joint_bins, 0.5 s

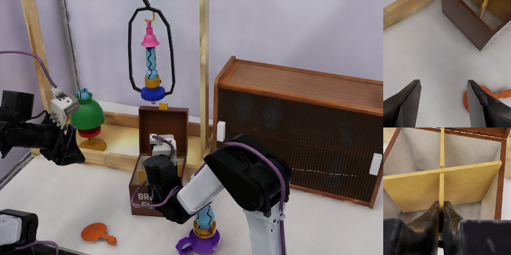R joints 63 103 46 41 38 10, 293 57 118, 89 40 -24, 41 -91 -1, 5. L joints 4 34 42 -43 29 19, 208 249 219, 75 -43 -50, -50 -87 -1, 45. Camera -545 -301 884, 79 26 -55, 31 -95 0

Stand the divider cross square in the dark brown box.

125 123 139 96 123 136 64 128 128 128 128 128 128 135
